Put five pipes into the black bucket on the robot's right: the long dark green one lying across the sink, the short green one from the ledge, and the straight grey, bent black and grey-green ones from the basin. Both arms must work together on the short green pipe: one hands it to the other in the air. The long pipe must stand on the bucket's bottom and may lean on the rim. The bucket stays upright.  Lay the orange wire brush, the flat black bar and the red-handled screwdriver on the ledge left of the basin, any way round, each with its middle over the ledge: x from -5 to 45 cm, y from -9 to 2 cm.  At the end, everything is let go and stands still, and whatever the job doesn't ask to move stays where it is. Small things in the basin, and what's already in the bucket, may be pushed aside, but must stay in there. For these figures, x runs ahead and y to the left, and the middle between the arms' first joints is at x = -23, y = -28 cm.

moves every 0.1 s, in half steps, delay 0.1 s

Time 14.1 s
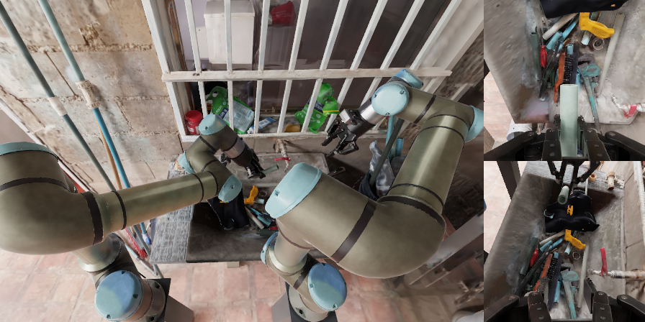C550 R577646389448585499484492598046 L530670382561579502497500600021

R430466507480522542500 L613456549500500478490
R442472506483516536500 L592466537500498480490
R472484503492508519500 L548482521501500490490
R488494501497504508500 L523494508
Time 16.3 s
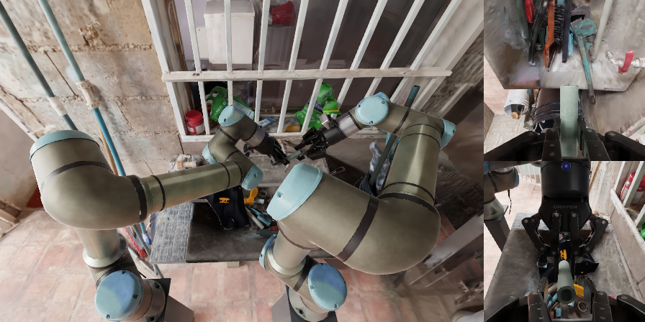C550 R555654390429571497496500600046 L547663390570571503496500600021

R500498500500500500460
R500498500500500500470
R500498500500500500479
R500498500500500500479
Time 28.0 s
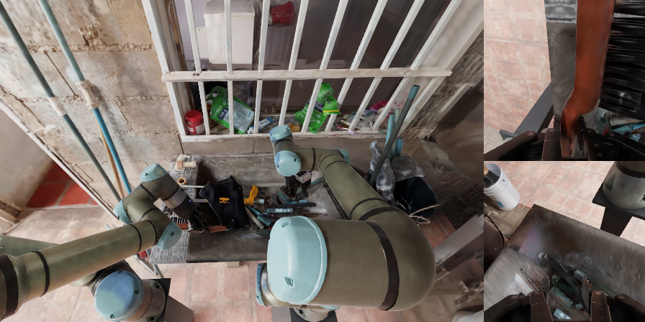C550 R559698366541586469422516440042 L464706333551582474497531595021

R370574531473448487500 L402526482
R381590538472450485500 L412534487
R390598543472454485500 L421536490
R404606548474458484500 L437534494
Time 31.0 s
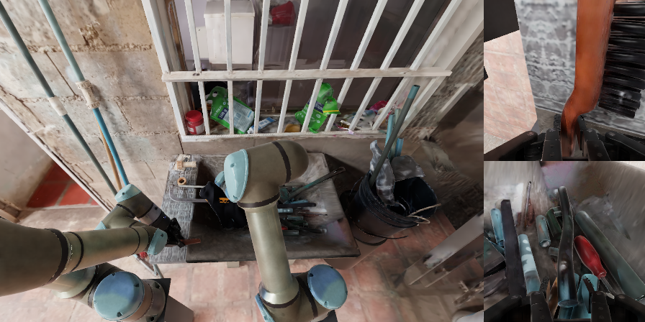C550 R536756376571566474466500406042 L442729330551582475496531595021

R500498500500502500460 L500500500500500500514
R500498500500500500473 L500500500500500500508
R498498500500500500477 L496476502
R498498500500500500477 L490452505
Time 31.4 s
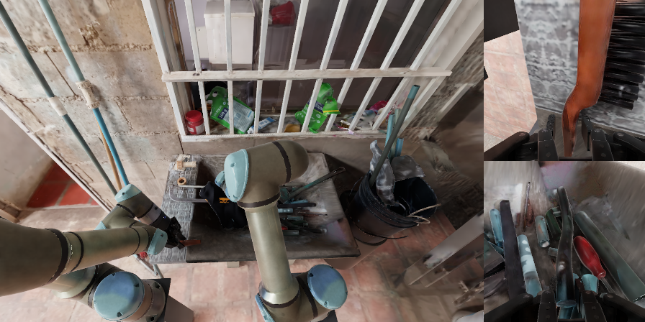C550 R536756376571566474466499406023 L442728330551582474497532595035

R486478505500500500477 L485420508
R473456511 L483410508
R471420511 L496390517
R479402506 L509382525502500502500
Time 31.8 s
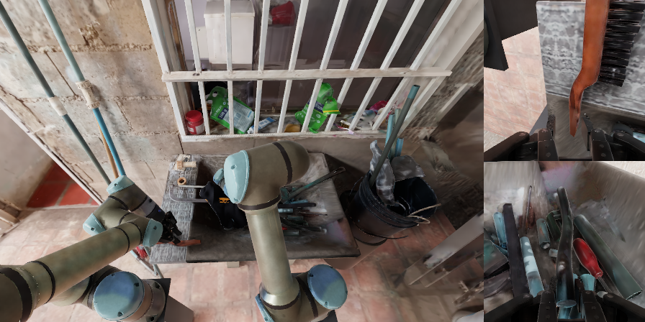C550 R533749377571565474466499406023 L439712331551582475497532595035

R490372503 L556418541506500501500
R494356503 L595462549508500501500
R516346498499494506490 L626502556506502499500
R532350497495488513490 L626508556506502501500
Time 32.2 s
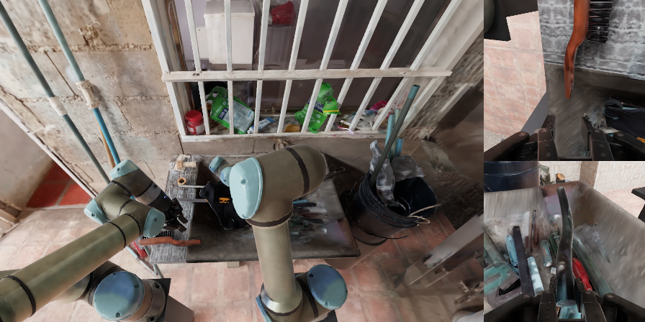C550 R532728377571566474466499406023 L450702339551583478496528596035

R565362490490480521490 L628514556506502501500
R583372486486476525490 L628514554506500501500
R604384480485472532490 L628512556506502501500
R607390481485470534490 L626512556506502501500
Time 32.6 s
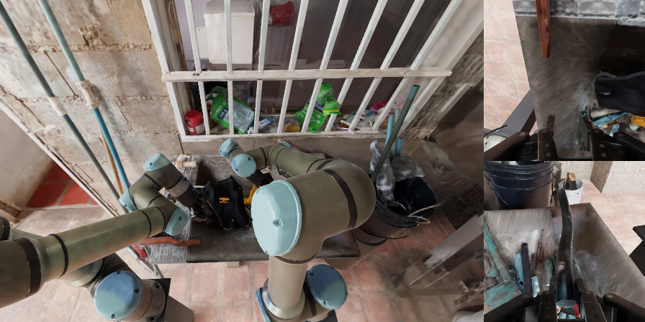C550 R546701375563574478481488403023 L476704350550584481497524597035

R610394479483470534490 L626512556508502501500
R611394481483470534490 L626514556506500501500
R610394479483470534490 L628512556506500501500
R610394479483468534490 L628512556506502501500
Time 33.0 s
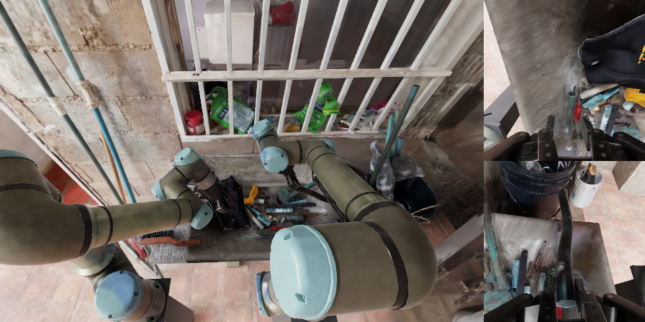C550 R566682372549585481504476403023 L499706360549586484498519598035

R612396479483468534490 L628514554506502501500
R617400480483468536490 L626514556506502501500
R623408484482466538490 L628514556506500501500
R627414485482464540490 L626514556508502499500
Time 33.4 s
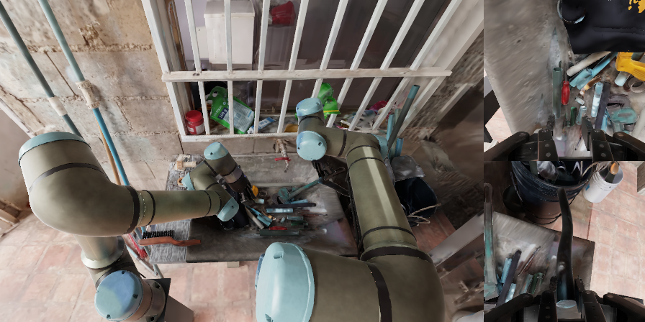C550 R587663368534592480529470409023 L522708371548587487499515599035

R636424489480462540490 L628514554508502499500
R640432488480464542490 L626514554506502501500
R644444492478462544490 L628516554506500501500
R646452494478460544490 L626518554506500501500
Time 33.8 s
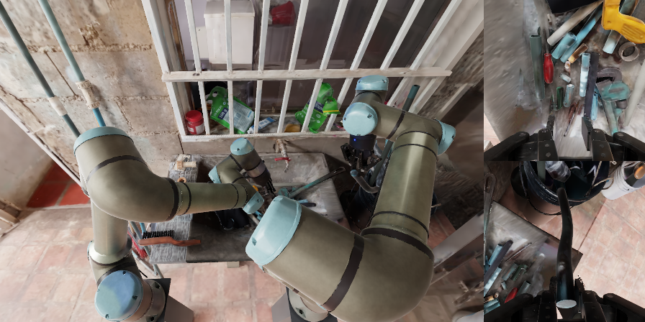C550 R608652366517595475554470421023 L542709379548587491500511599035

R650466497478458544490 L626528550506500501500
R653474499478458546490 L625538546504502502500
R655486501476460547490 L622556536504502502500
R655494503476460547490 L618568533
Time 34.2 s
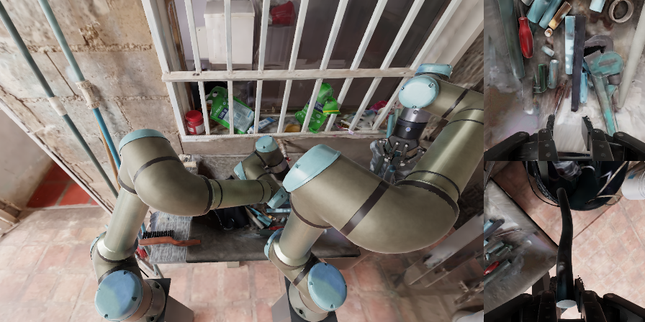C550 R639645366495592462582482445023 L568715390548588494501507600035

R653504503478460544490 L607582522
R649510505478460544490 L596588517502500500500
R625512506482466538490 L573582507
R605510504485472532490 L559568504
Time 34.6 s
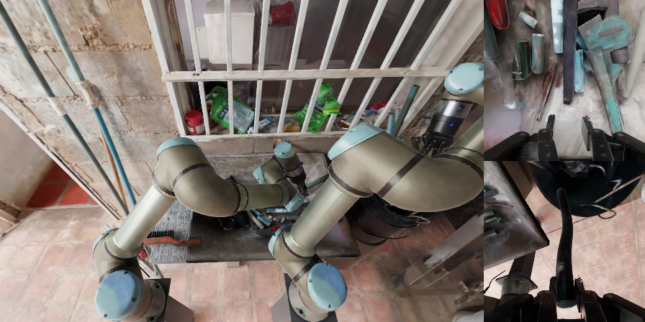C550 R665645367483583447595500469023 L586730393548588495501505600035

R556506500492486517490 L530540499
R524504500497494506490 L514520499
L500504498
hold
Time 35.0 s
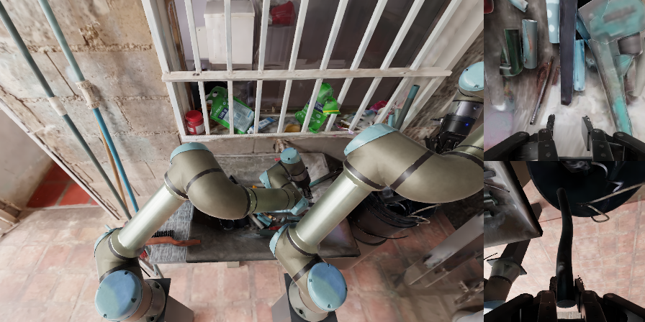C550 R672646367480580443597506475023 L589734393548588495501505600035

hold
hold
R500530500500504500490 L506516497500500502515
R502558500500508500490 L512532497500500502515
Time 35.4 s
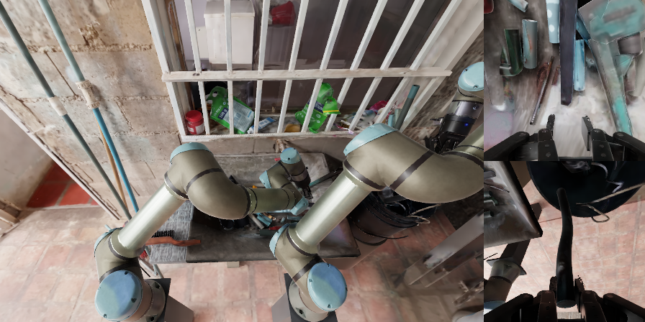C550 R672647367480580443596506474023 L589735393548588495501505600035

R502600500502514500490 L520550498500500500515
R504616500502516500490 L524558498
R504634498504518502490 L526564497
R506634497502518502490 L526564495
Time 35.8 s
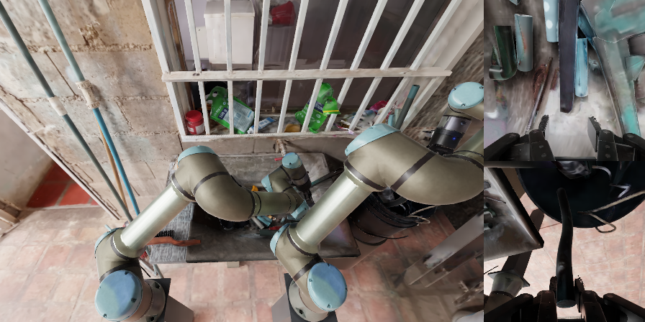C550 R672666367475581446594506466023 L593745393548588495501505600050

R504636498502518502490 L522556498
R504630500502516500490 L520548496
R502616500502514500490 L514534497
R502604500502514500490 L512526497
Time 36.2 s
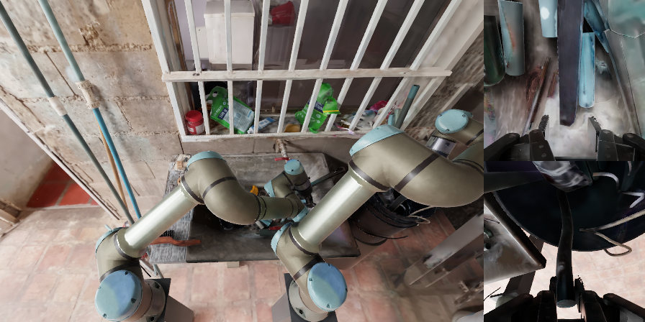C550 R673689367470582451590507457023 L597754392548588495501505600050

R502596500502512502490 L508518499
R502596498502512502490 L508518499
R502598498502512502490 L506516499
R502598498500514500490 L508516499
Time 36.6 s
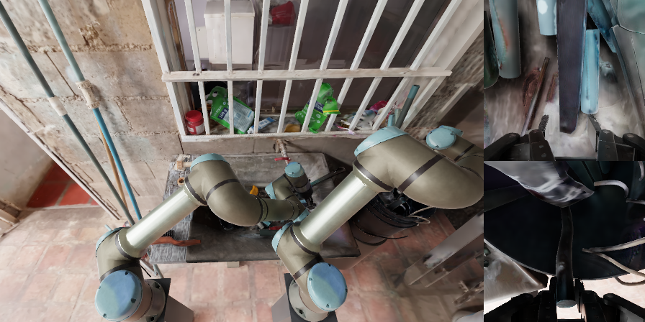C550 R673706367466582454586508450023 L598757392548588495501505600050

R502594500500512500490 L506508499
R500588500500512502490 L502504500
R500572498502510502490
R500558498502508502490
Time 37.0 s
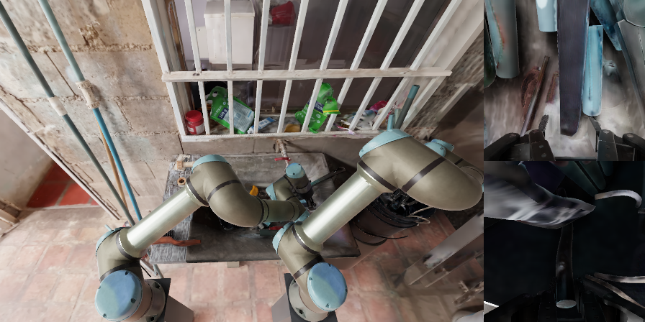C550 R673722367462582458582509444023 L599758392548588495501505600050

R500548498500506500490
R500546498500506500490
R500544498
R502542498502506502490
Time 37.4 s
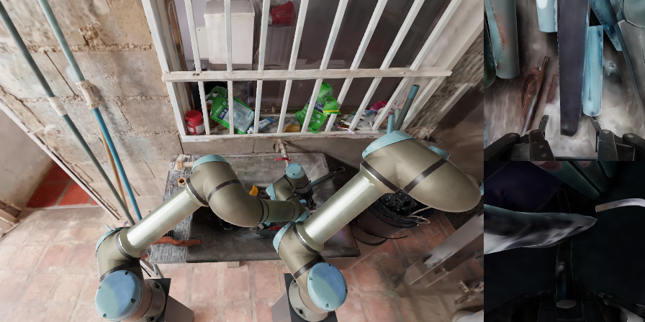C550 R673729367461583459581509442023 L599758392548588495501505600050

R500528498
R500514498
hold
hold
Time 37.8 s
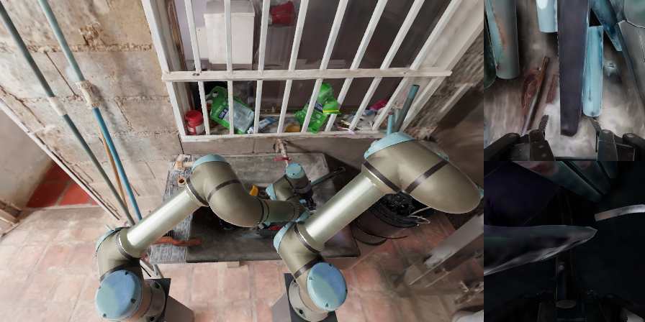C550 R673732367460583461580510440023 L599758392548588495501505600050

hold
R500502498498500500519 L500500502500498500460
R500502500498500500519 L500500502500498500460
R500500500500500500519 L500500502500498500460
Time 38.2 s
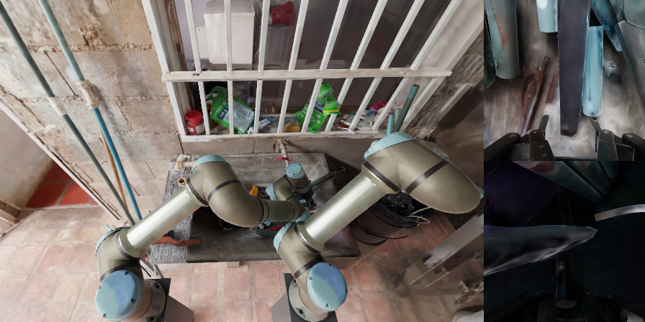C550 R673733367460583460579510440026 L599758392548588495500505600041

R500500500500500500513 L500500500500500500467
R500478500500496500500 L500498500500500500475
R502452498498494498500 L500498500500500500475
R500422500498490498500 L494470499499500488475
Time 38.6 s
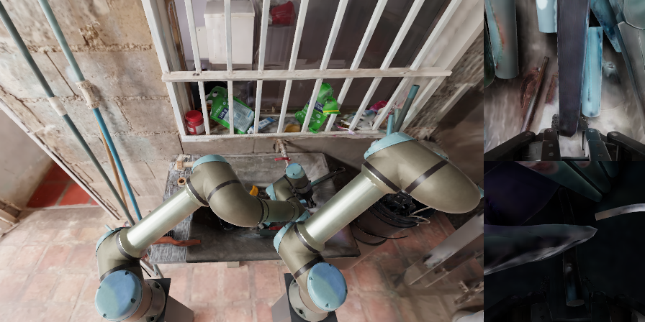C550 R673731367460582460580510441042 L598758392548588496500505600025

R500410500498488498500 L490442499499500474490
R500402502500486500500 L480410500500500460490
R500402500500488500500 L474400503502500456490
R500402500498488498500 L456382500501500446490
